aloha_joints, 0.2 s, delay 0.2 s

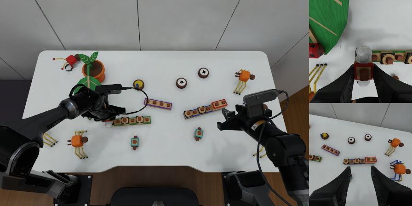R joints 4 42 -36 6 44 -10, 217 -262 249, 67 17 -72, 24 -97 0, 40. L joints -26 97 -49 3 45 -34, 254 180 74, 0 -1 -100, 7 -100 1, 31. Camera -1 -1 854, 38 -1 -93, -2 -100 1
[-0.454, 1.701, -0.857, 0.057, 0.786, -0.597, 0.31, 0.069, 0.727, -0.620, 0.100, 0.771, -0.168, 0.41]

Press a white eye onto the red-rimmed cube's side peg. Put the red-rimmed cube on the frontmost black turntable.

[-0.456, 1.699, -0.850, 0.059, 0.785, -0.606, 0.00, 0.069, 0.727, -0.624, 0.099, 0.771, -0.167, 0.41]
